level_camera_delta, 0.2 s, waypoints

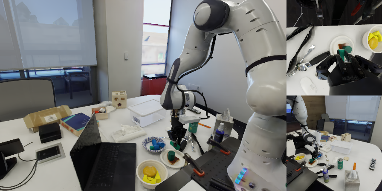R 222 567 738, 3 95 -30, -85 -13 -51, 28. Camera 656, 1 35 94, 100 -4 0

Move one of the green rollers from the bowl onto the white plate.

R523525486500494506473
